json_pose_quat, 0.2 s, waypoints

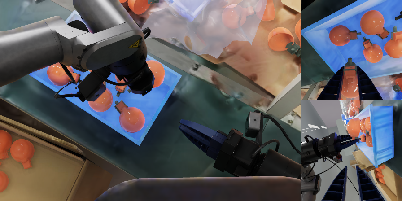R 294 -68 170, 55 82 -13, -25 1 -97, 19. L 412 32 123, -2 -11 -99, 80 59 -8, 26. Camera 122 5 930, 29 -1 -96, -2 -100 0
{"right": {"position": [0.294, -0.068, 0.170], "rotation": [0.647, -0.693, 0.294, -0.124], "gripper": 0.019}, "left": {"position": [0.412, 0.032, 0.123], "rotation": [0.017, 0.451, 0.891, -0.056], "gripper": 0.026}}

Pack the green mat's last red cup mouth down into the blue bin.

{"right": {"rotation": [0.647, -0.692, 0.294, -0.124], "gripper": 0.020}, "left": {"position": [0.413, 0.032, 0.102], "rotation": [0.021, 0.455, 0.889, -0.054], "gripper": 0.000}}
